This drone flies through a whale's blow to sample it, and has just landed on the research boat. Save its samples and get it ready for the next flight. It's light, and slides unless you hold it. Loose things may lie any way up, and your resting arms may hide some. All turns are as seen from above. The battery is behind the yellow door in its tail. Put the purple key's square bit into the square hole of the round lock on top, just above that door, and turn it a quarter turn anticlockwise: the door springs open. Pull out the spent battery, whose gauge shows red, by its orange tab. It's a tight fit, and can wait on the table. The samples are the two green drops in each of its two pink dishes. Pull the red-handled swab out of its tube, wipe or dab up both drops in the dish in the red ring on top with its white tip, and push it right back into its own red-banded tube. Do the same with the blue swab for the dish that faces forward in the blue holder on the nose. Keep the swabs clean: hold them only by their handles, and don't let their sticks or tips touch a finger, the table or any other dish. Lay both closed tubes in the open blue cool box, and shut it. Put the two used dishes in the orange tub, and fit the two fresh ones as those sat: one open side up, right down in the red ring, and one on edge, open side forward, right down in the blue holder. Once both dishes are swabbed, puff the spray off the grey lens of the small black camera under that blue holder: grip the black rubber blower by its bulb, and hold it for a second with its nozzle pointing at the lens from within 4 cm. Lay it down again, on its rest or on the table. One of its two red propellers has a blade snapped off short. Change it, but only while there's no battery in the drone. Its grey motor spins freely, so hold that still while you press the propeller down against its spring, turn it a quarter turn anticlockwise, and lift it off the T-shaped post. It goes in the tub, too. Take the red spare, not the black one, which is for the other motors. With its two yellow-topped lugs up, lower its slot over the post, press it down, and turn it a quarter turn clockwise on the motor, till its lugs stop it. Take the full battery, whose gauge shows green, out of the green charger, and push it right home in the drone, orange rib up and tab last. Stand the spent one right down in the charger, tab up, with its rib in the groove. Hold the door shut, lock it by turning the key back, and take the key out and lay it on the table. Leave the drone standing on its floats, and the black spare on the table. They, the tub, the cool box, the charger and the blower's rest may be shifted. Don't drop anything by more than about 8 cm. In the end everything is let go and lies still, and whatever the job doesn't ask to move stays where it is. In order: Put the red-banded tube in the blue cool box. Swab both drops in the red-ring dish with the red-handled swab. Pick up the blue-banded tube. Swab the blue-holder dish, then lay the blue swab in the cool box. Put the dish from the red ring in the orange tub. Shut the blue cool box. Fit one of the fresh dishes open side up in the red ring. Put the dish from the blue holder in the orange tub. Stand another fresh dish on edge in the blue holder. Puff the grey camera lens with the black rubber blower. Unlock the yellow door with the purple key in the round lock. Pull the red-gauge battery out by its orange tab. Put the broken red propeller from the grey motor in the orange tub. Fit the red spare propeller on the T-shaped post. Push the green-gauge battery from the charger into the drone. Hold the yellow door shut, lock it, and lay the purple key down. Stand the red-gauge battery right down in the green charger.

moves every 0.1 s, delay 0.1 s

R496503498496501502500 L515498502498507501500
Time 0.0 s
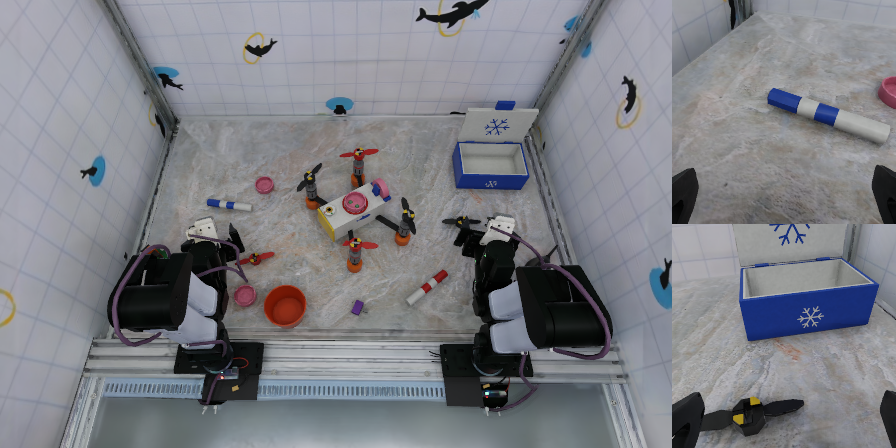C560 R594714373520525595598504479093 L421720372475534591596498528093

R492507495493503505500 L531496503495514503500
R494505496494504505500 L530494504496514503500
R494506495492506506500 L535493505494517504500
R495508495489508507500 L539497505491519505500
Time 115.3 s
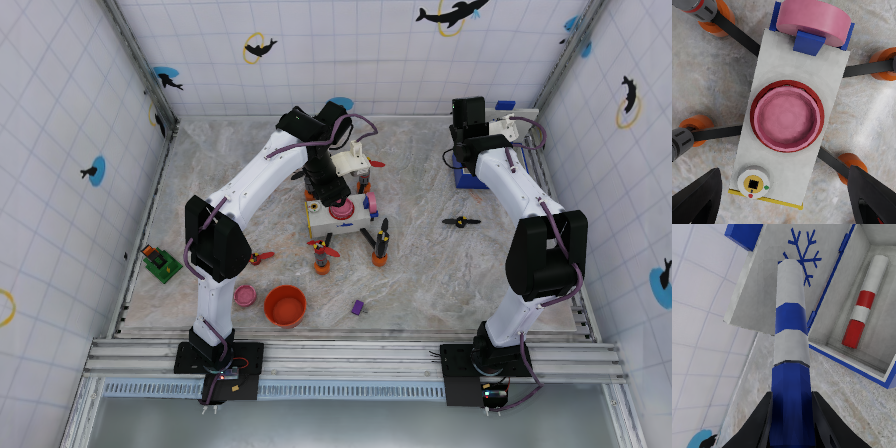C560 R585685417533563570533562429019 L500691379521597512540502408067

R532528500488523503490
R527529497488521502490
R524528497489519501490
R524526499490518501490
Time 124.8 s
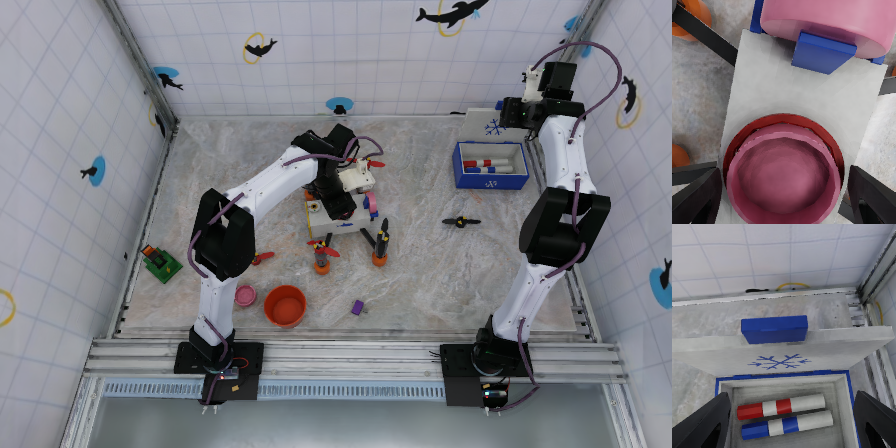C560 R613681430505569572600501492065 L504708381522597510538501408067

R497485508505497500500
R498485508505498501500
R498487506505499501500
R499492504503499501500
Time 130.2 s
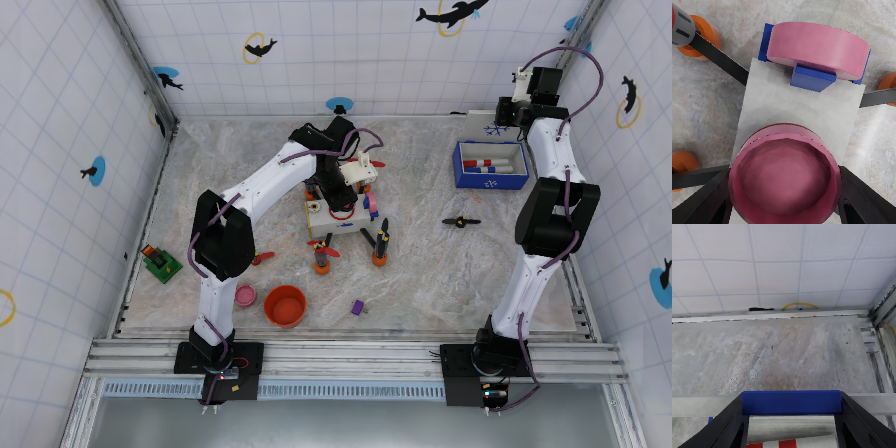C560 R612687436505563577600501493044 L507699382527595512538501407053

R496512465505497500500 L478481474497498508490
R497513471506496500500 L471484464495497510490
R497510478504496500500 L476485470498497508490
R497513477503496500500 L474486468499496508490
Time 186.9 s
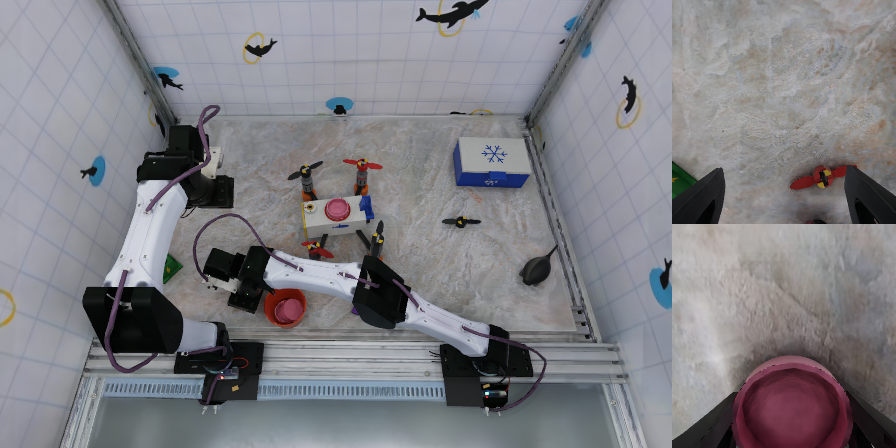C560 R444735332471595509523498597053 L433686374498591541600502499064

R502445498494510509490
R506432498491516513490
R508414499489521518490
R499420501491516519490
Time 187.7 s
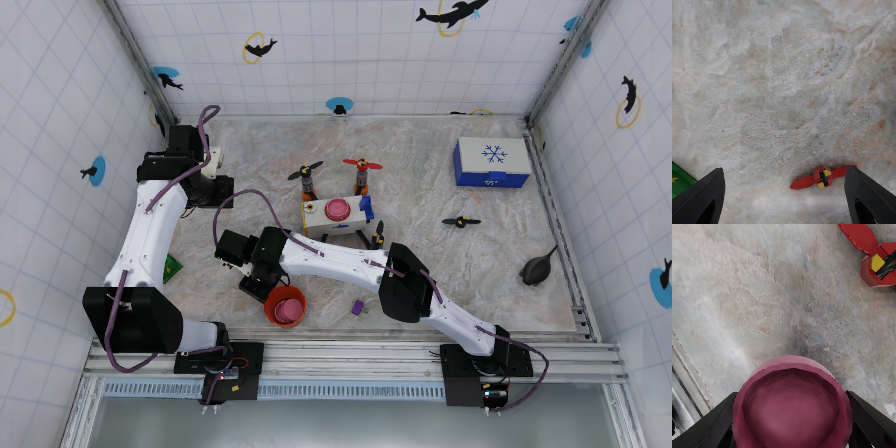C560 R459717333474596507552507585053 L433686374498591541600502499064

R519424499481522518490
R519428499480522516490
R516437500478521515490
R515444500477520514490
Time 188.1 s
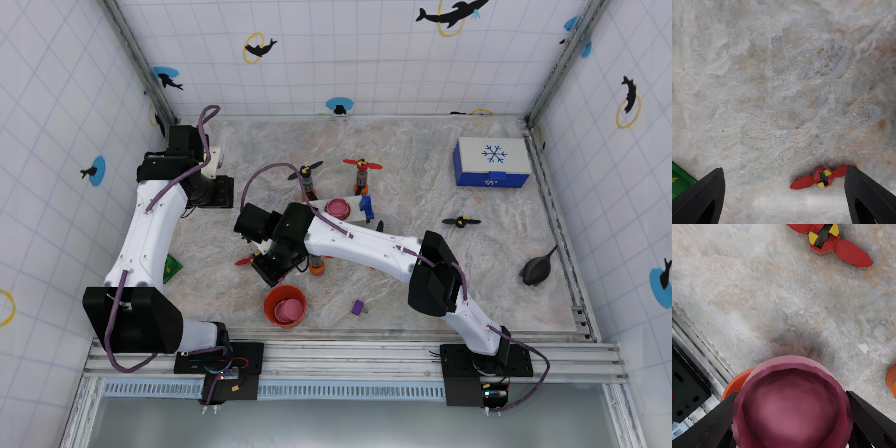C560 R468703336468595502569522569053 L433686374498591541600502499064

R511448502477519514490
R507447504477519515490
R502446508478519517490
R497443511478518519490
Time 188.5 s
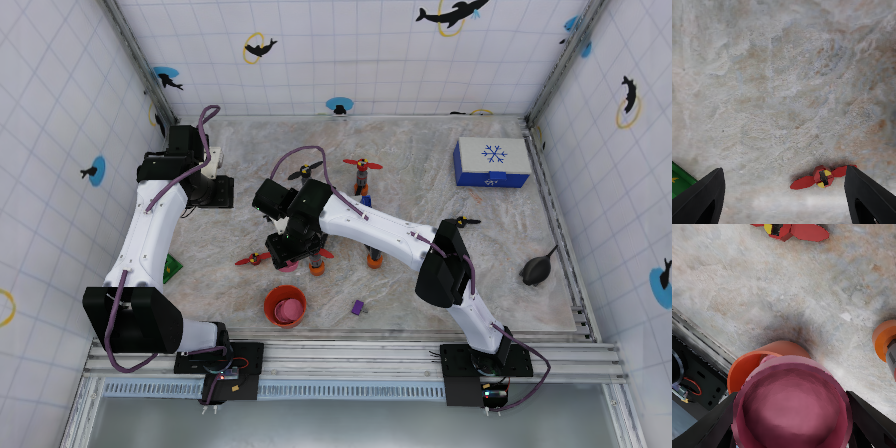C560 R474700341467594491582533546053 L433686374498591541600502499064

R496446514479518520490
R496451514478517519490
R499459514478517518490
R500460514478517518490
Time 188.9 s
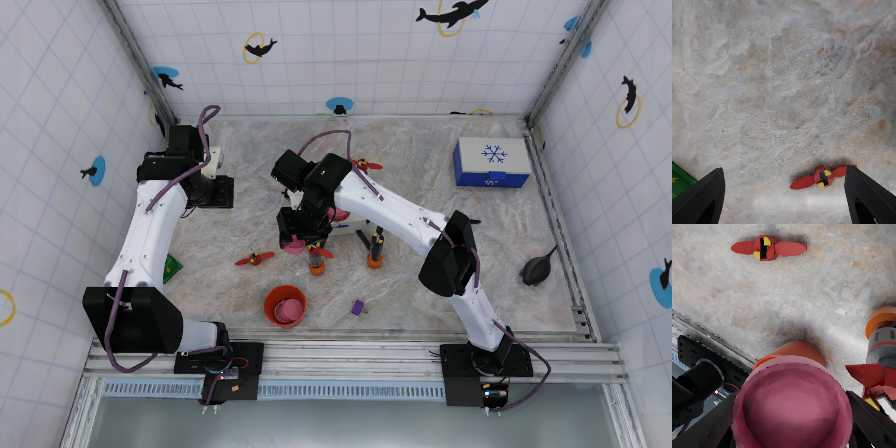C560 R477694349457589484586546521053 L433686374498591541600502499064

R503465513478517517490
R506467512478516517490
R510469510478516517490
R511465510479517518490
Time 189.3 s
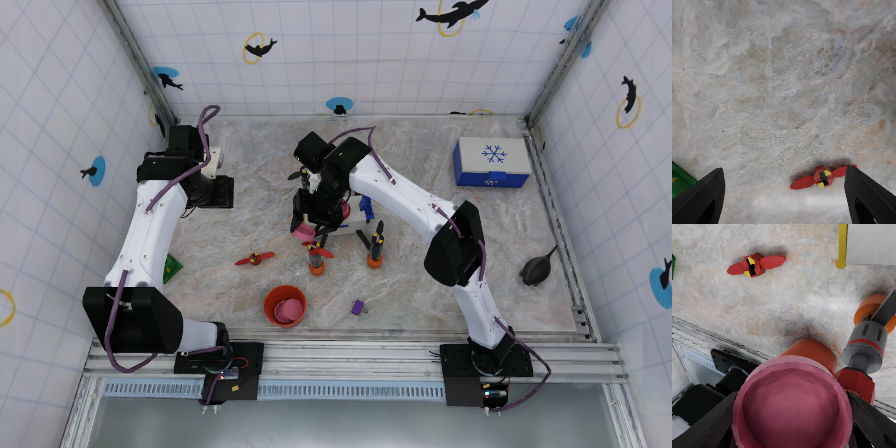C560 R484696356451584475587549492053 L433686374498591541600502499064

R511458511482517520490
R510452513484517521490
R511451513485517521490
R512454513485517521490
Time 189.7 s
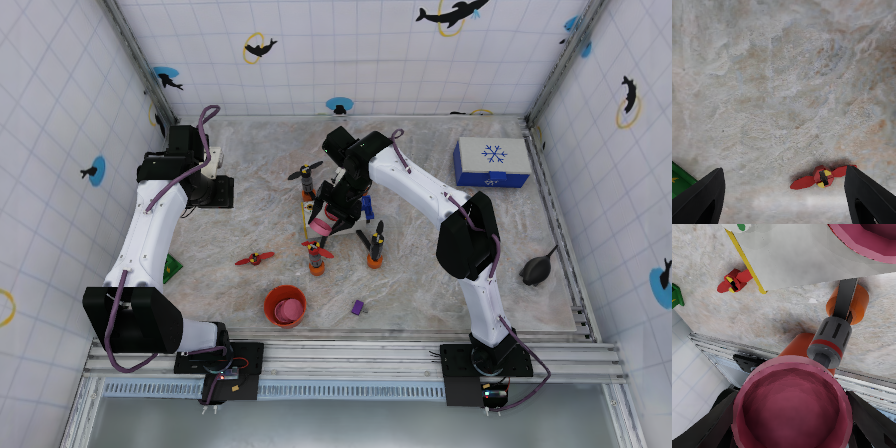C560 R493696361443577471581547464053 L433686374498591541600502499063

R513456513484517520490
R513456514485517520490
R513455515485517521490
R515456515486517521490
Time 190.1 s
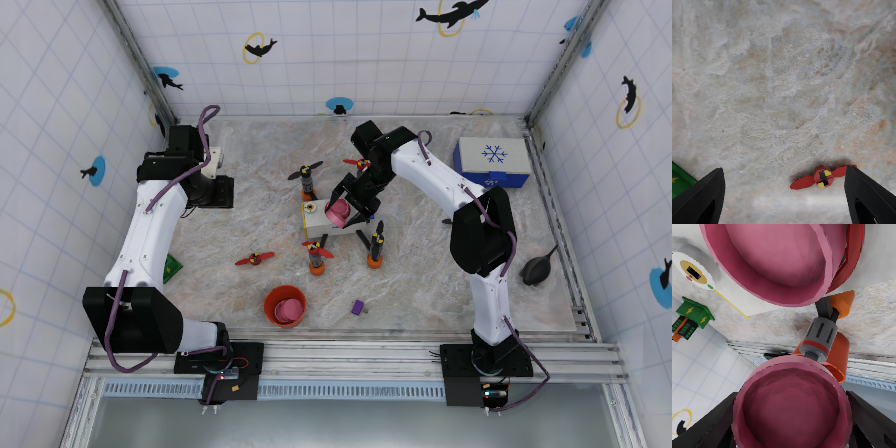C560 R501696366435570470570542443053 L433686374498591541600502499063

R515456516486517520490
R515456517486517520490
R514457517487517520490
R515458516486517519490
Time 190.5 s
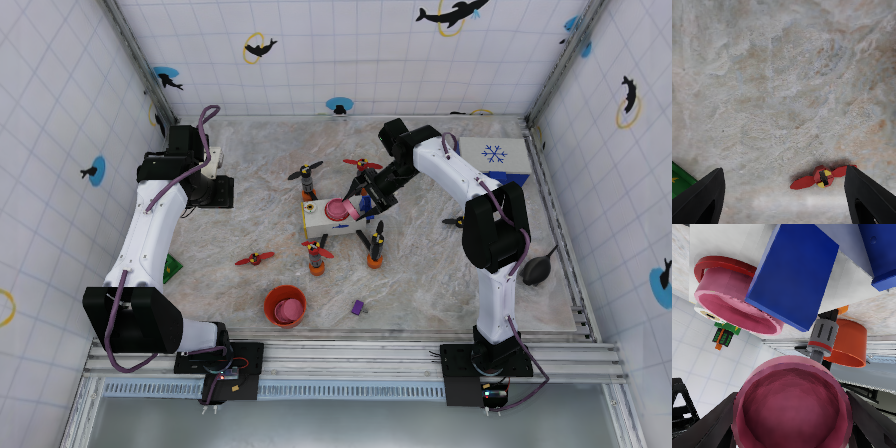C560 R510697372425561473554533423053 L433686374498591541600502499063

R515459516487517519490
R514460516487517519490
R513465515487517519490
R512470517487517517490
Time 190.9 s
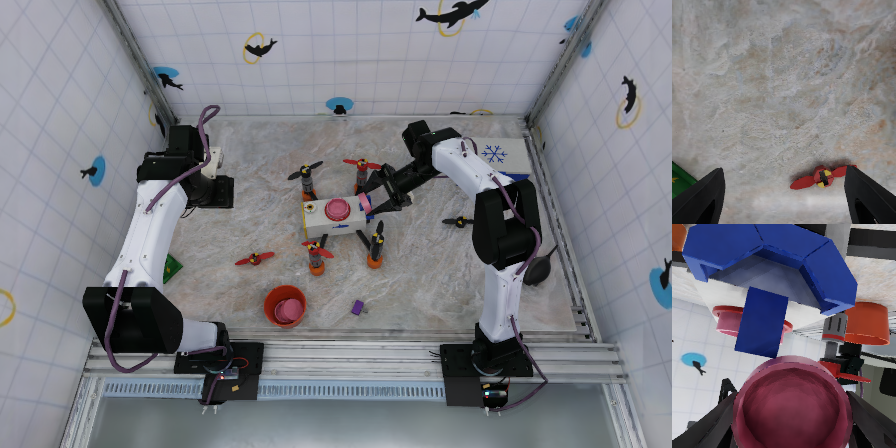C560 R517697376417552478536518408053 L433686374498591541600502499063

R511477518487516516490
R506477516487515516490
R499473512492510516490
R494474509496507516490
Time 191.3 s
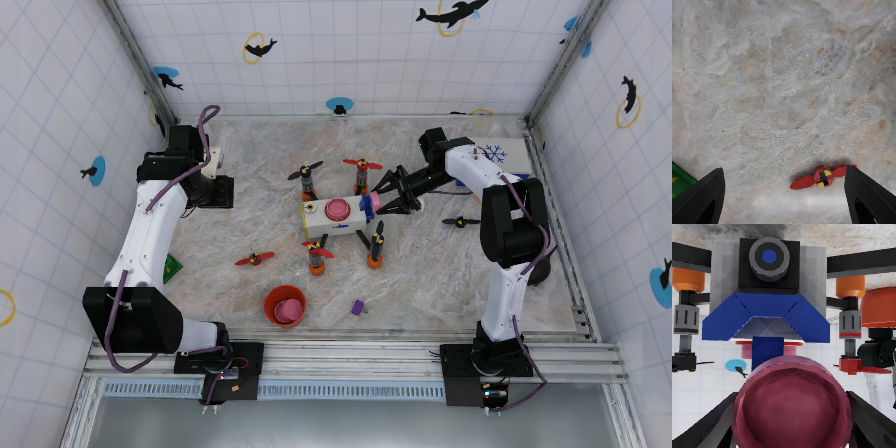C560 R524702379413546485518501402053 L433686374498591541600502499063

R492473508501504515490
R492475507502503514490
R492472507503502514490
R492471507505501514490
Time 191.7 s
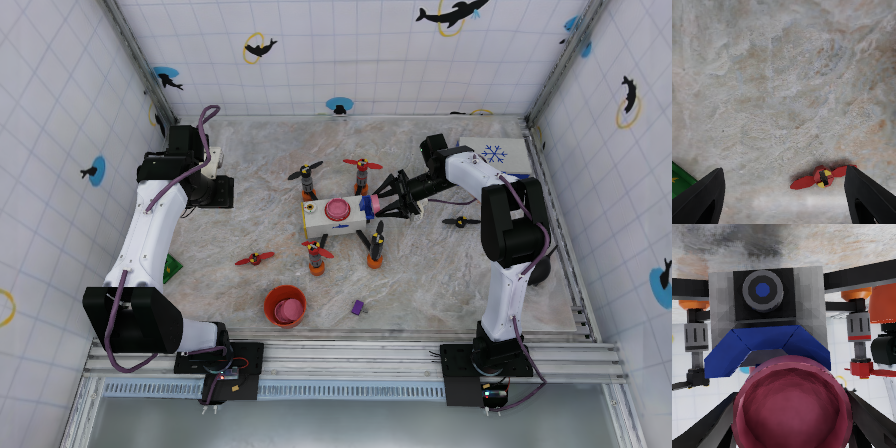C560 R524706380411544487512495401053 L433686374498591541600502499063

R491472506505500514490
R490472505506499513490
R489473504506498513490
R490471504506498513490
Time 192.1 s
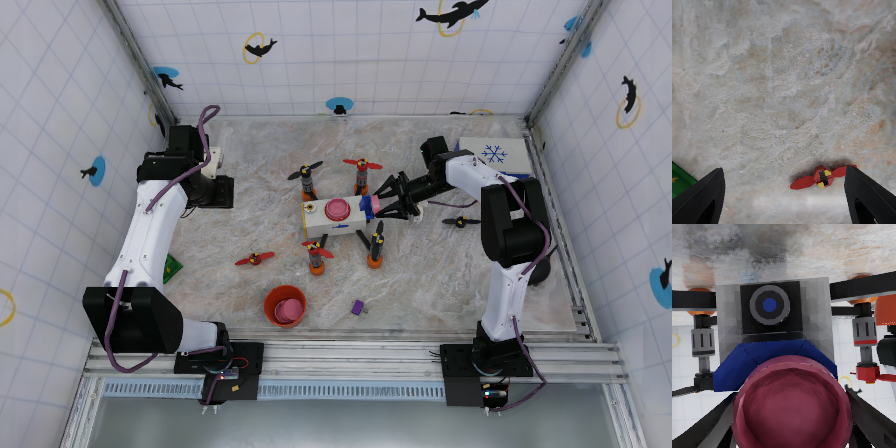C560 R524707381411544489510495401053 L433686374498591541600502499063

R491471504505498513490
R491470504505498513490
R491470503504498513490
R491470503504498513490
R491470503504498513490
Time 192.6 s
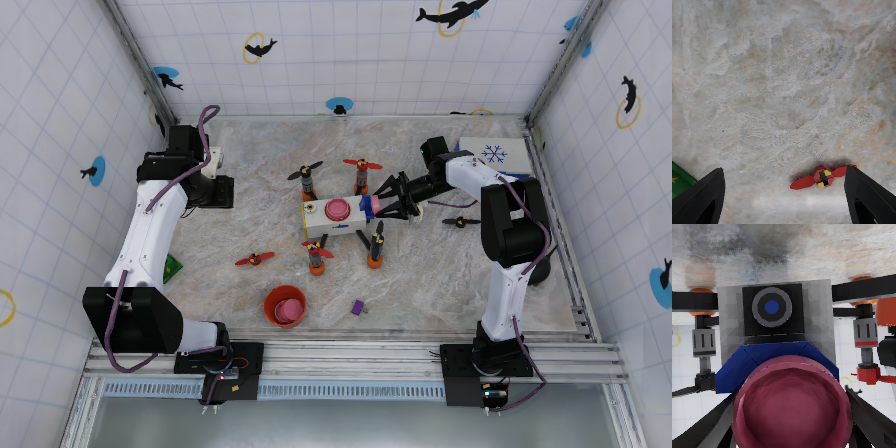C560 R524707381411543489510495401053 L433686374498591541600502499063

R492471503504498512490
R493473501503498511490
R494476500503498510490
R495478500502499508490
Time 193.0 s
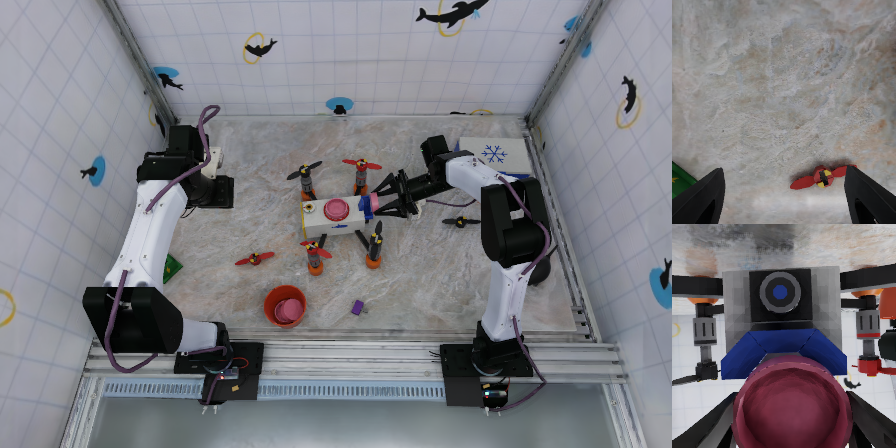C560 R523705382409539489510497401053 L433686374498591541600502499063

R496482500502499506490
R498488500502499503490
R500497500
R500502501
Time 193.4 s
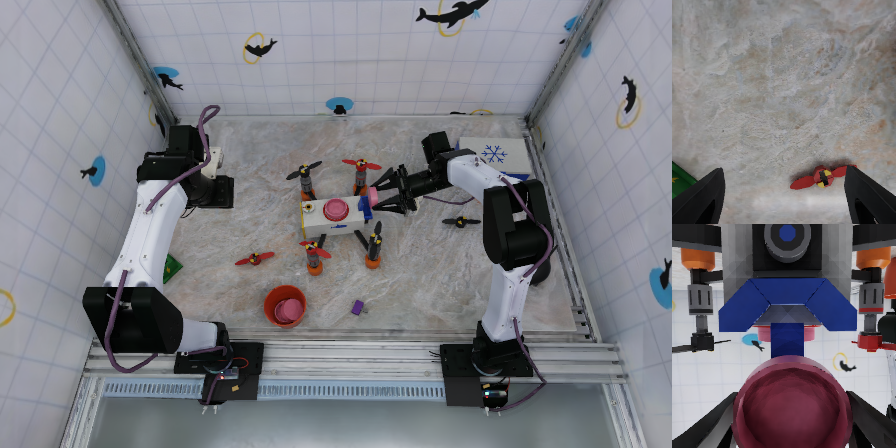C560 R521699382406532489512501401053 L433686374498591541600502499063

R501504500
R501504500
R501504500
R501505499
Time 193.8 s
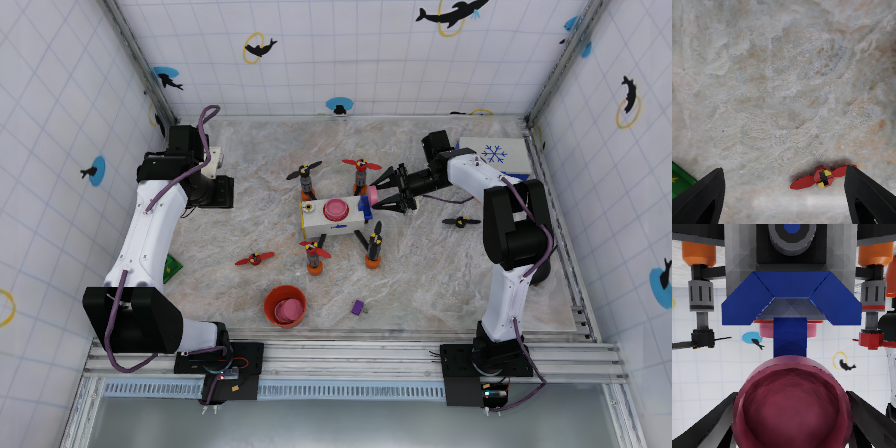C560 R521699382406532489512501401053 L433686374498591541600502499063

R501505499
R501506499
R501505500
R501505500
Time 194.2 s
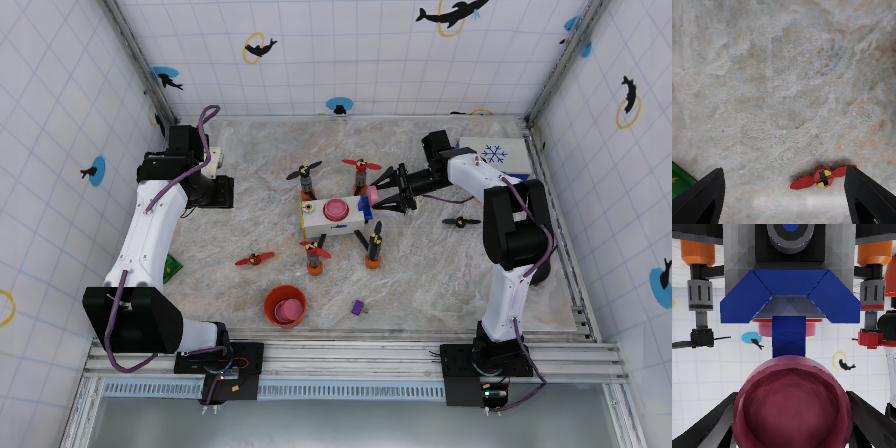C560 R521699382406532489512501401053 L433686374498591541600502499063

R501505500
R500504500
R500503500
R500503500
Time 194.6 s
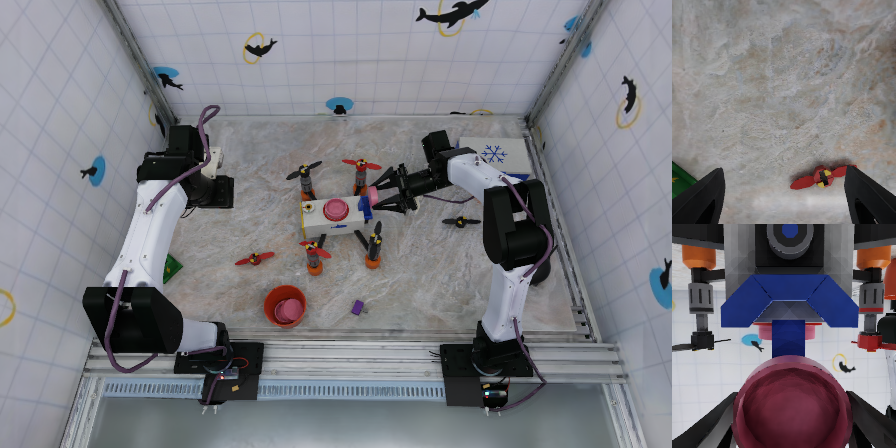C560 R522699382406533489512501401053 L433686374498591541600502499063

R500502500
R500502500
R498503500
R496504499499501500490
R494504499
R492505499
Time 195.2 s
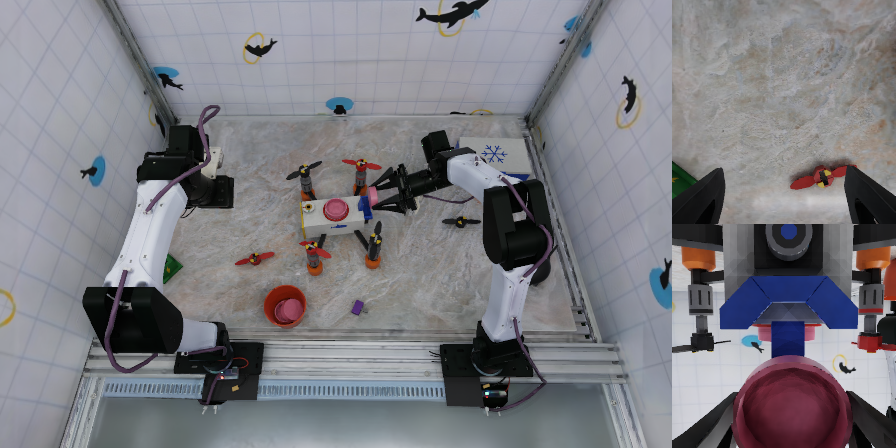C560 R521700382406533489512501401053 L433686374498591541600502499063

R493505499
R493504500
R494504500500502500490
R493503500
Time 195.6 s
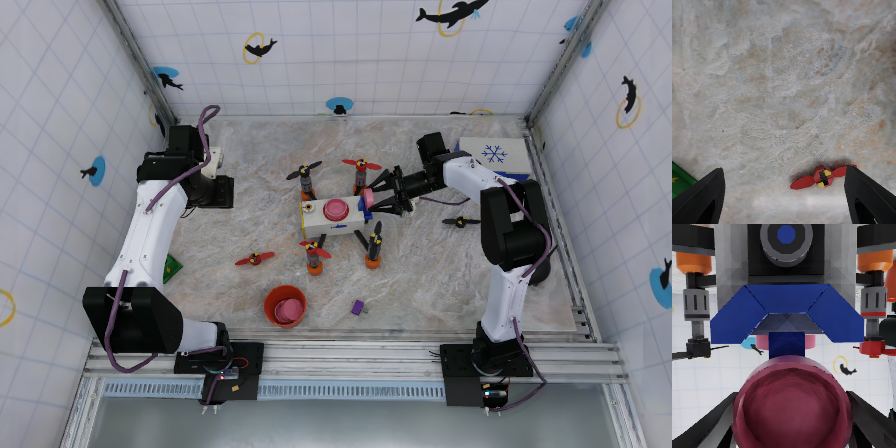C560 R519701382406534489512500401053 L433686374498591541600502499063

R495502500
R497499501
R499498501
R500498500
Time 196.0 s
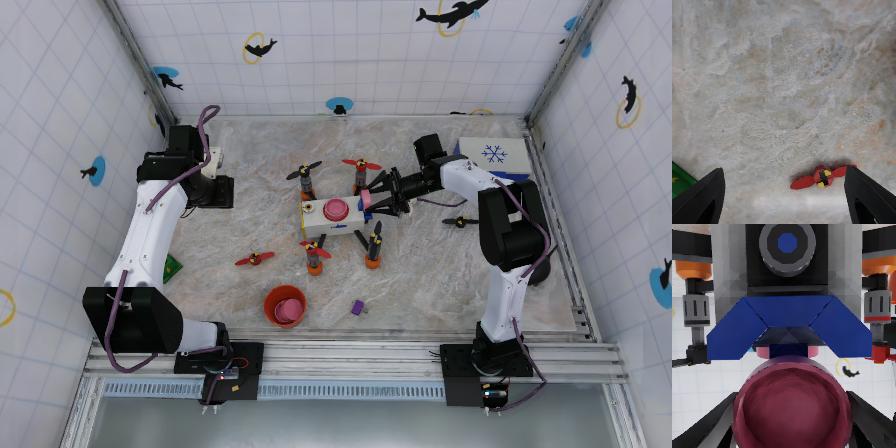C560 R518702382407534489511499401053 L433686374498591541600502499063

R500498499
R500497499
R500496499
R499494500
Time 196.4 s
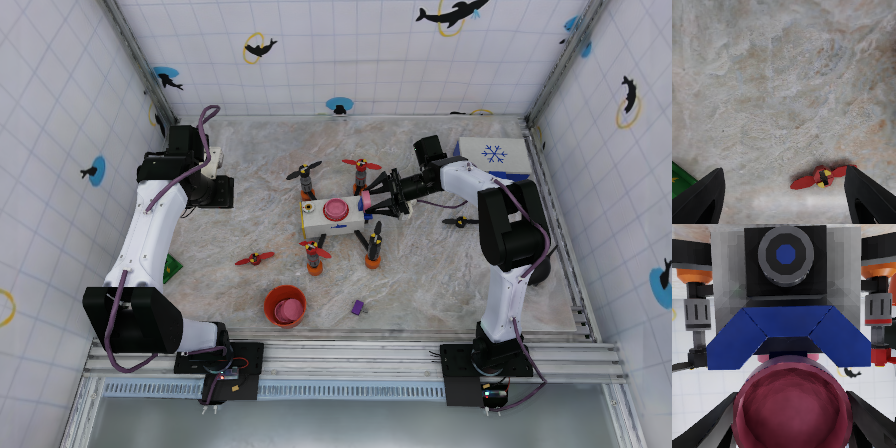C560 R518703382407534490510499401053 L433686374498591541600502499063

R500494500
R500497499
hold
hold
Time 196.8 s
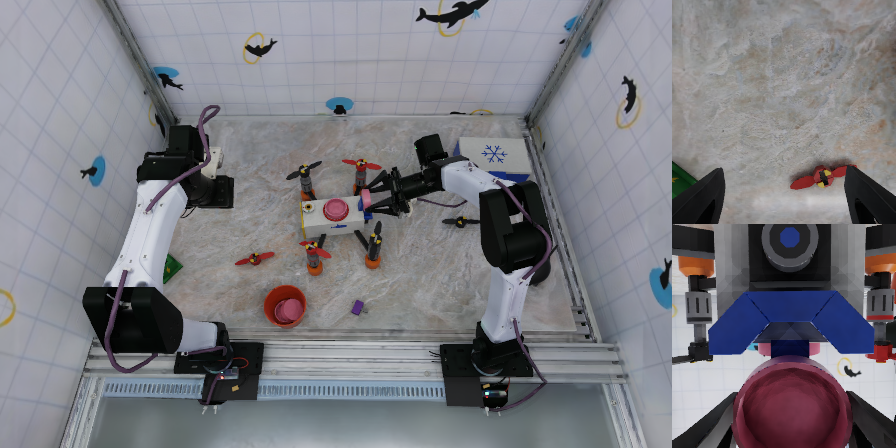C560 R518701382406534491510500401053 L433686374498591541600502499063

hold
R500503500
R500505500
R500509500
R500512500
R500514501
R500515501
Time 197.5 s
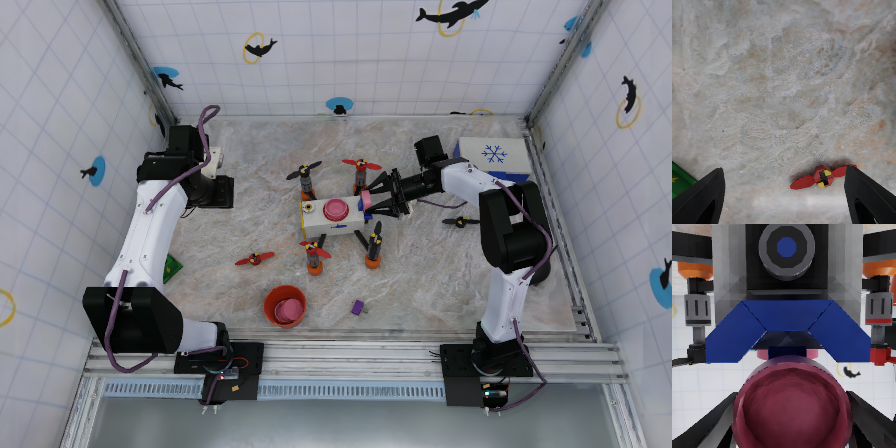C560 R518703381406534491510501401053 L433686374498591541600502499063

R500514502
R500517502
R501518502
R501519501
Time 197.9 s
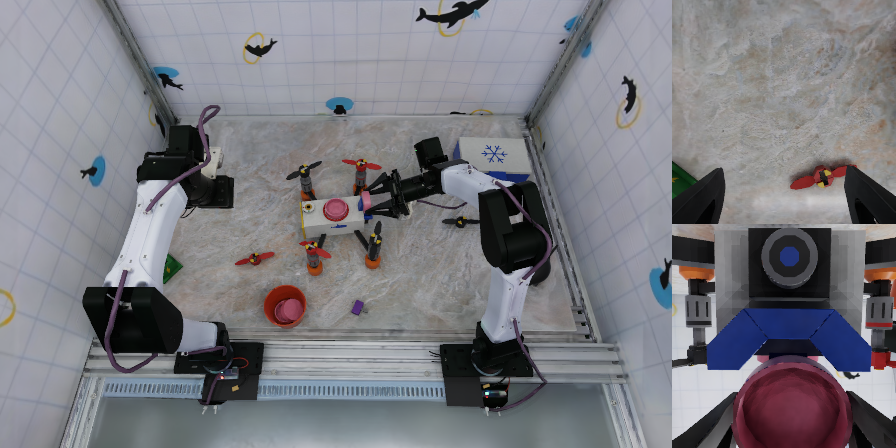C560 R518703381406533491510503401053 L433686374498591541600502499063

R501519501
R501518501
R501517502
R501517502
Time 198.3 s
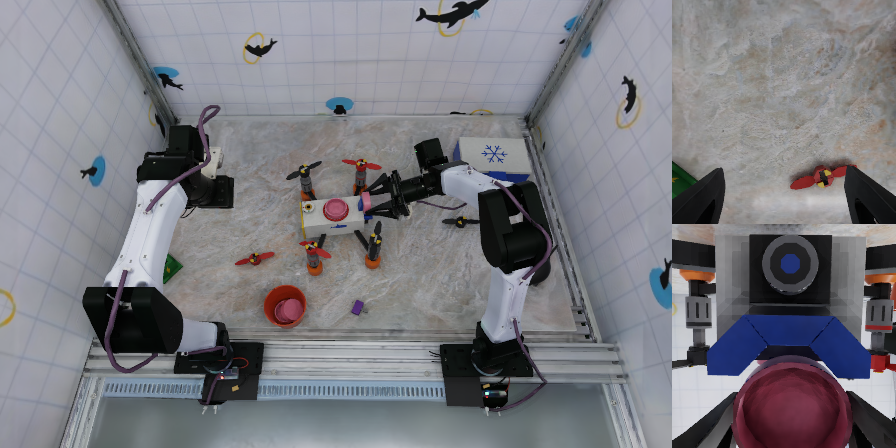C560 R518704381406533492510503401053 L433686374498591541600502499063

R501517501
R501517501497499499490
R501514501
R501508501
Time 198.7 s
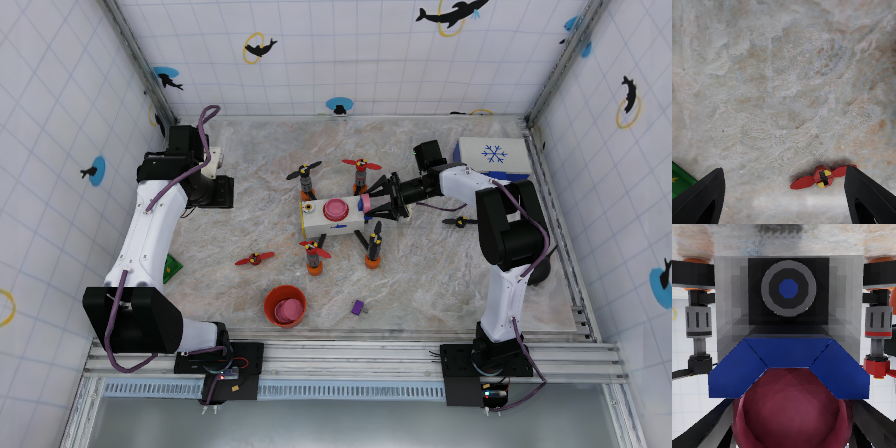C560 R518706381406533490511501401053 L433686374498591541600502499063

R501506502
R501506502
R501506502
R501506502
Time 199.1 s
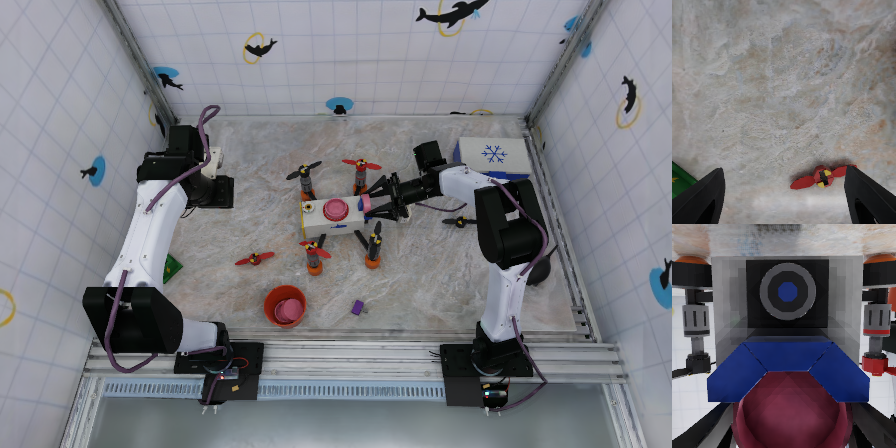C560 R518706381406531489511501401053 L433686374498591541600502498063

R500506502
R500506502
R500505502
R500505502
R500505502
R500505502
R501500502501501497490
R502496502501501496490
R503491502501501495490
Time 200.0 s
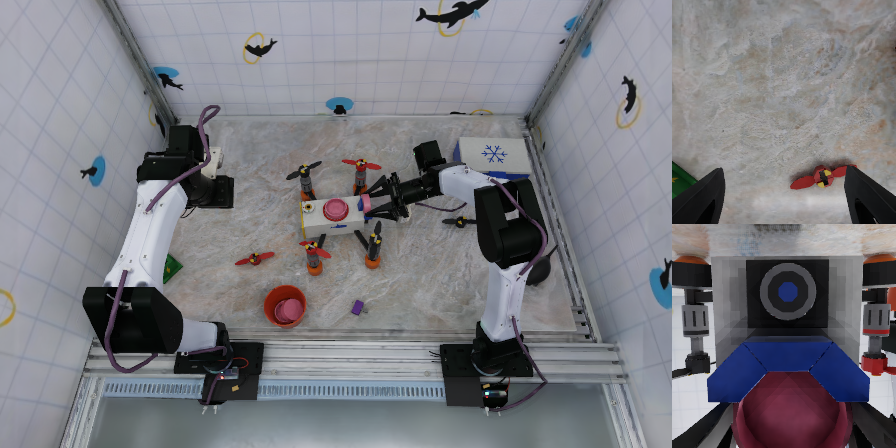C560 R518706381406532489512501401053 L433686374498591541600502498063

R503487501500501495490
R503482500500501496490
R504478500499501497490
R503478499
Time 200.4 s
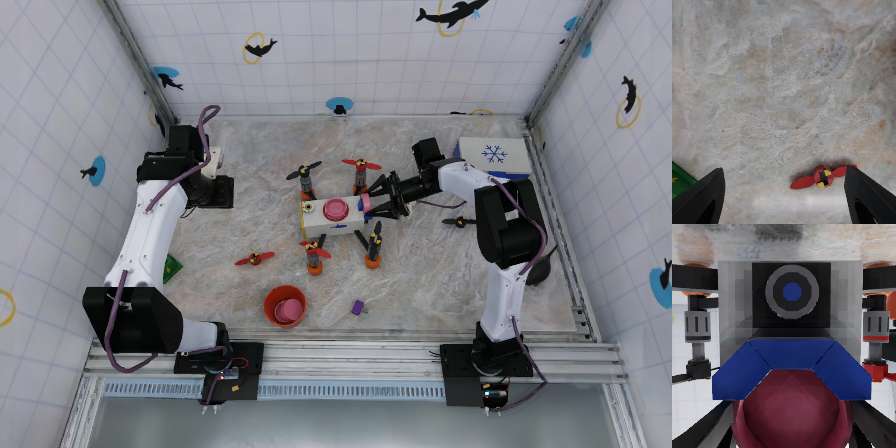C560 R518706382408537489512501401053 L433686374498591541600502498063

R502479499
R501480498
R501480499
R501480499
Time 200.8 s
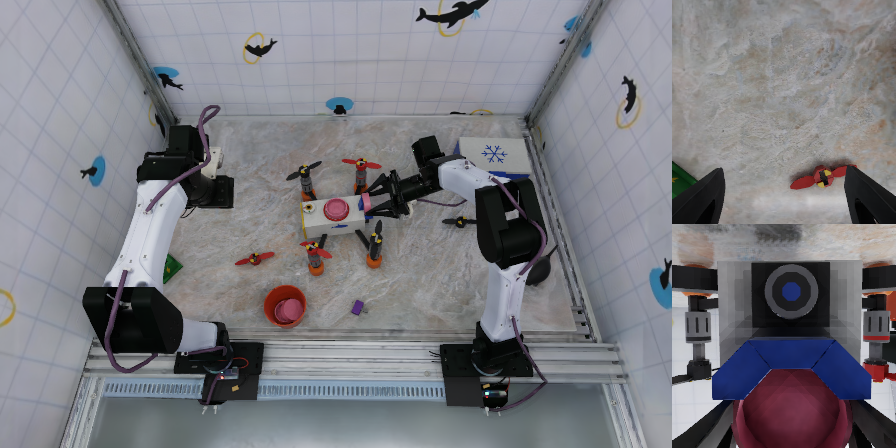C560 R518706382408538489512501401053 L433686374498591541600502498063

R501480499
R501481499
R501482499
R500483500
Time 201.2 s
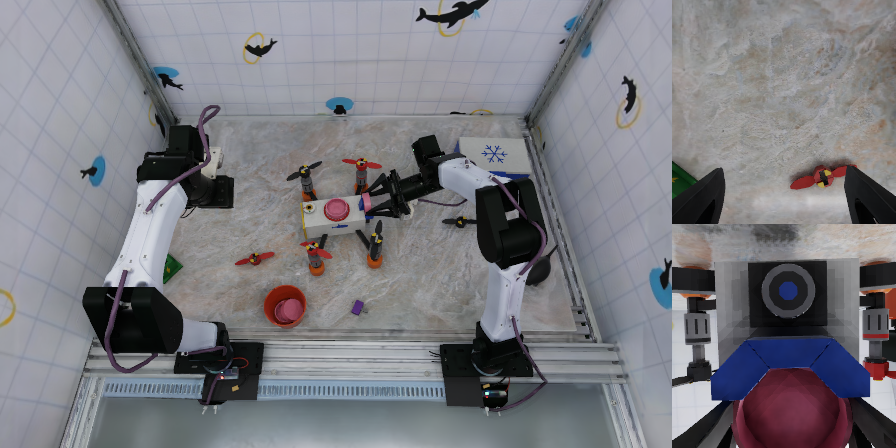C560 R518705382409539488512499401053 L433686374498591541600502498063

R500484501502501502490
R499486502503500503490
R498493501502499503490
R498503500
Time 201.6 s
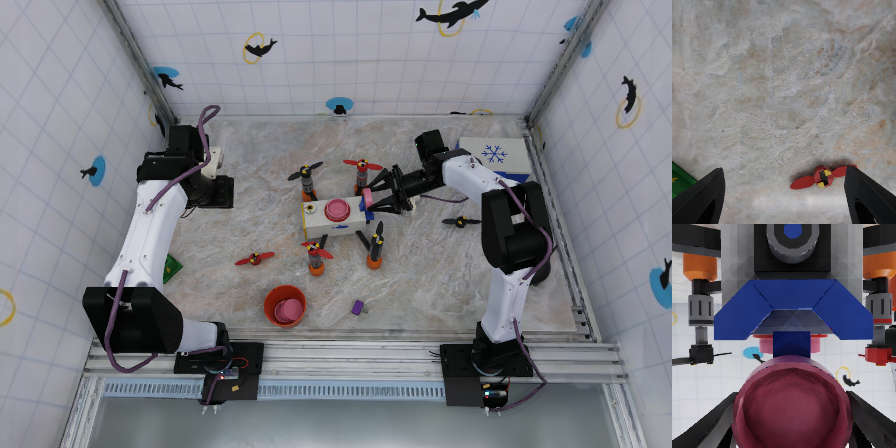C560 R518699382408539491511502401053 L433686374498591541600502498063

R499509499
R499509499
R500509500
R500510500
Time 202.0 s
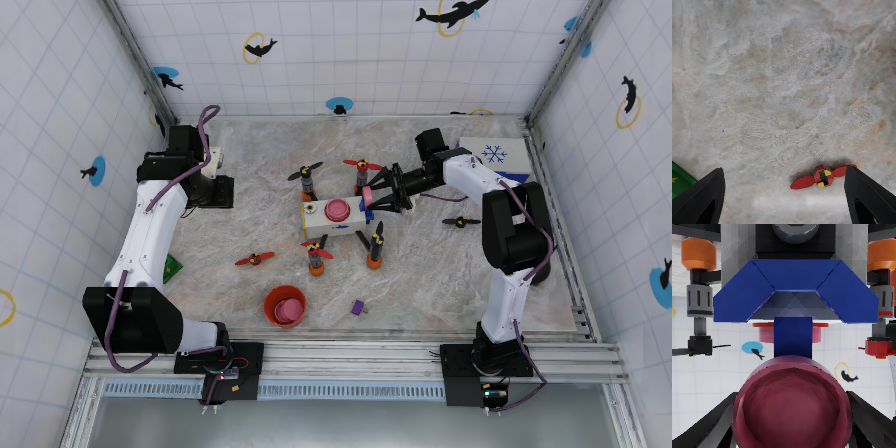C560 R518699382408538490511502401053 L433686374498591541600502498063

R500510500
R500509500
R500506500
R500504499
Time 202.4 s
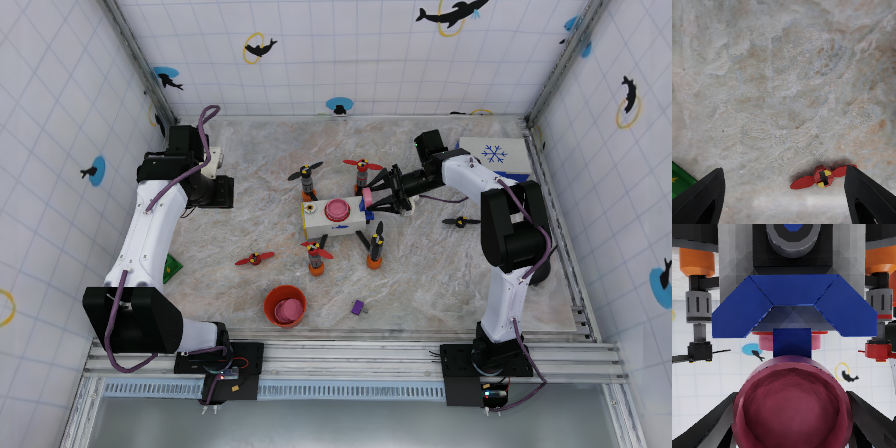C560 R518700382408537489511500401053 L433686374498591541600502498063

R500503499
R500503499
R500502499
R500503499500500502490
R500503498501500504490
R500502499501500504490
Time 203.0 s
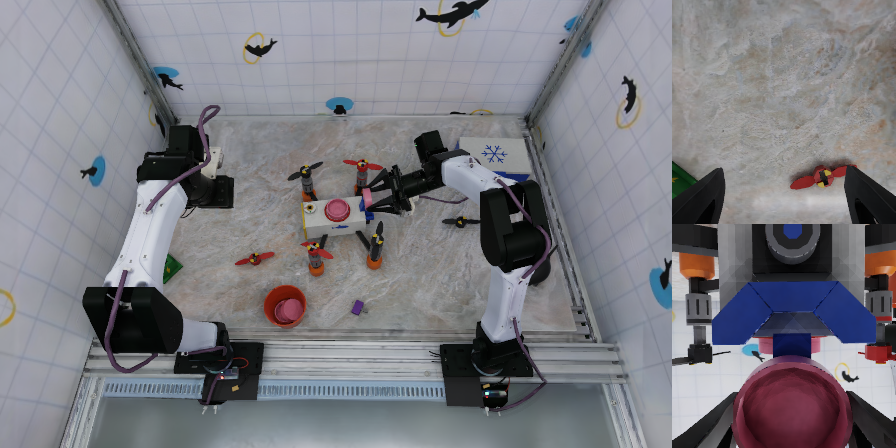C560 R518702381408537489512500401053 L433686374498591541600502498063

R499498500501500503490
R499495502
R499495502
R499495502
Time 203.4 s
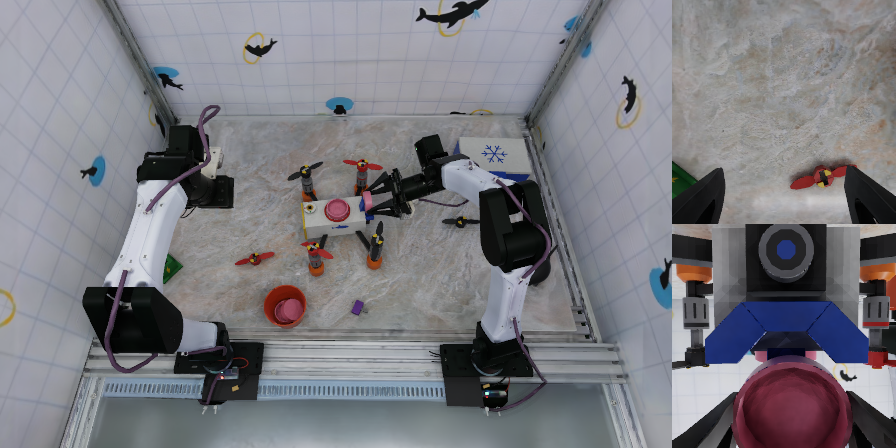C560 R518703381407536489512501401053 L433686374498591541600502498063

R499495501
R499496500
R499496500
R499497500
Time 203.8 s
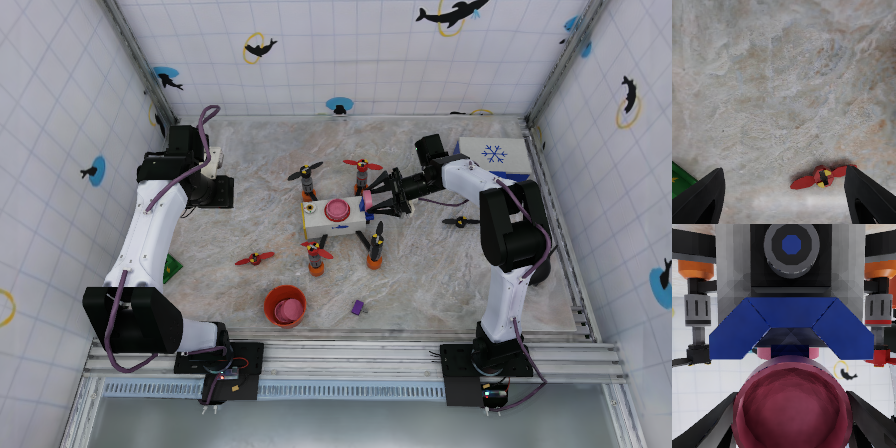C560 R518702381407535490511501401054 L433686374498591541600502498063

R500497500
R500498500
R500498500
R499498499
R500498500
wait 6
R500501500
R500504500500500501490
R500507500
R500511500
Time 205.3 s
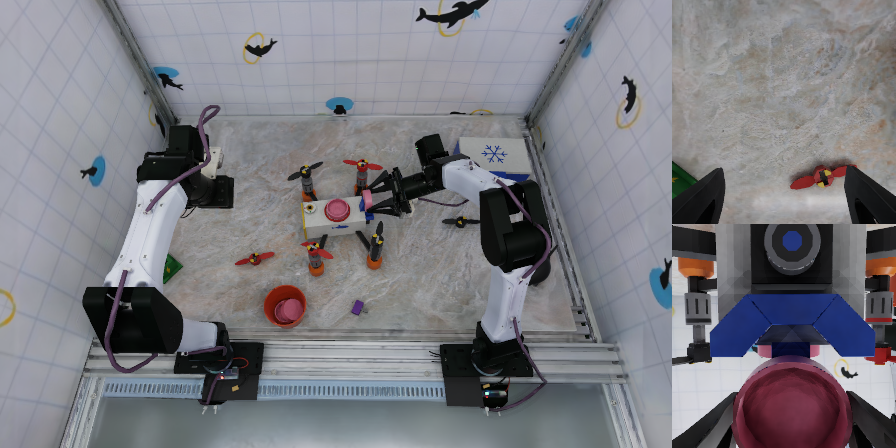C560 R518702382407534490511501401054 L433686374498591541600502498063

R501514499
R501517500
R501518500
R501520500
